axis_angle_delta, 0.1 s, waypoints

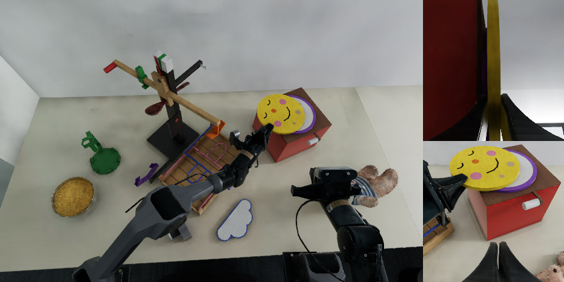R 220 -303 277, 84 -5 -54, -6 -100 1, 0. L 429 -239 177, 74 -67 -1, 0 -1 100, 9. Camera -3 4 895, 48 -5 -88, -7 -100 2

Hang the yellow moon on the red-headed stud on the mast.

right position: 0.0 0.0 0.0; rotation: 0.05 -0.94 0.33 0.3
left position: -1.8 2.0 2.0; rotation: -0.13 -0.29 0.95 0.7; gripper: 0.0
